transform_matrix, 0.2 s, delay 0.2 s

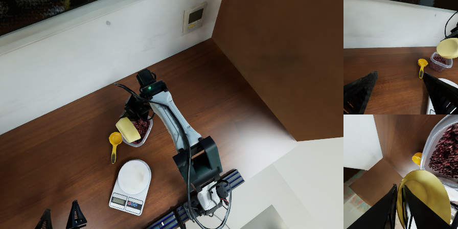R 464 -105 176, 13 85 -51, -70 -28 -66, 8. L 261 210 177, 96 -20 -20, -19 -98 6, 96. Camera 229 -204 718, 26 -14 -95, -48 -88 0
right matrix: 0.702 -0.700 0.127 0.464 -0.437 -0.283 0.854 -0.105 -0.562 -0.655 -0.505 0.176; gripper: 0.008
left matrix: 0.206 -0.191 0.960 0.261 0.022 -0.980 -0.199 0.210 0.978 0.062 -0.198 0.177; gripper: 0.096

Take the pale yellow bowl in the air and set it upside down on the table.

right matrix: 0.745 -0.617 0.255 0.408 -0.476 -0.223 0.851 -0.056 -0.468 -0.755 -0.460 0.217; gripper: 0.000
left matrix: 0.402 -0.399 0.824 0.289 0.264 -0.811 -0.522 0.160 0.877 0.427 -0.221 0.202
